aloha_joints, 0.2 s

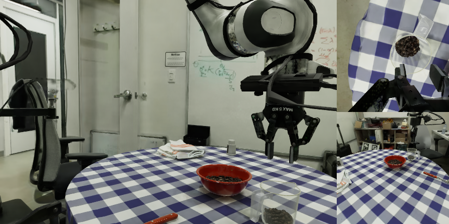R joints -14 22 -12 -115 7 137 -30, 547 -263 157, 0 0 -100, -1 100 0, 41. Camera 4 -409 294, 75 66 -8, 66 -75 1
[-0.241, 0.376, -0.218, -2.003, 0.116, 2.382, -0.520, 0.47]

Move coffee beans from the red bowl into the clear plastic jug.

[-0.236, 0.374, -0.221, -2.007, 0.113, 2.386, -0.509, 0.46]
